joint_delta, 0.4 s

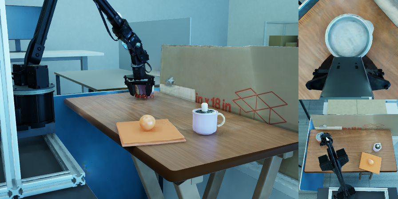R joints 19 22 18 17 30 -38, 352 142 24, 26 24 -93, 70 -71 1, 46. Camera -118 -702 197, 50 84 -20, 86 -51 0

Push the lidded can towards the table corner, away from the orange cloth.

R483381527475589517510
